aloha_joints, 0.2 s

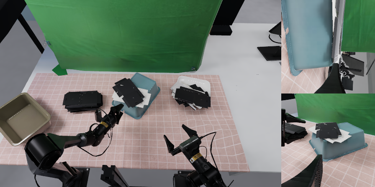R joints 30 11 -7 0 8 0, 174 -195 220, 85 50 -16, 51 -86 0, 100. L joints -40 90 -24 -11 -48 -84, 325 81 148, 84 -48 -25, 21 -13 97, 60. Camera -101 -39 941, 56 1 -83, 2 -100 0
[-0.693, 1.562, -0.421, -0.197, -0.830, -1.462, 0.60, 0.524, 0.199, -0.126, 0.000, 0.135, -0.002, 1.00]

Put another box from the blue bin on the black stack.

[-0.690, 1.561, -0.429, -0.140, -0.830, -1.492, 0.61, 0.524, 0.199, -0.126, 0.000, 0.135, -0.002, 1.00]
